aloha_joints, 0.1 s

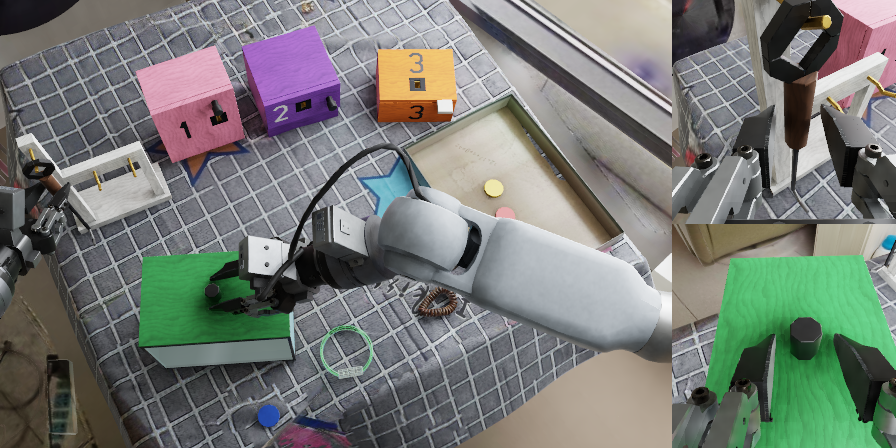R joints -23 61 -33 100 30 -33 -31, 404 171 150, 10 83 -54, 99 -12 -1, 39. L joints 66 -32 -27 -102 -51 23 7, 576 365 180, 85 -27 -45, -30 -95 0, 32. Camera 109 68 987, 40 -7 -92, -17 -99 0
[1.160, -0.563, -0.471, -1.777, -0.898, 0.405, 0.125, 0.32, -0.393, 1.067, -0.571, 1.748, 0.523, -0.576, -0.538, 0.40]

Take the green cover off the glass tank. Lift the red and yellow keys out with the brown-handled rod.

[1.158, -0.568, -0.470, -1.779, -0.898, 0.410, 0.115, 0.02, -0.387, 1.070, -0.573, 1.742, 0.521, -0.573, -0.549, 0.06]
